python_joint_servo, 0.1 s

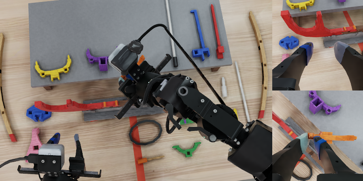R joints 32 19 -52 88 35 -4 -44, 341 13 148, 46 43 -78, 69 -72 1, 10. L joints 34 -21 9 103 -14 5 -5, 232 153 129, 89 -16 -43, -18 -98 0, 34. Camera 130 14 824, 26 -3 -97, -12 -99 0
right.servo_j([0.566, 0.338, -0.911, 1.533, 0.606, -0.067, -0.774])
right.gripper.move(0.010)
left.servo_j([0.599, -0.364, 0.160, 1.805, -0.252, 0.093, -0.083])
left.gripper.move(0.034)

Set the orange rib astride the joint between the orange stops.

right.servo_j([0.581, 0.380, -0.942, 1.534, 0.609, 0.081, -0.703])
right.gripper.move(0.000)
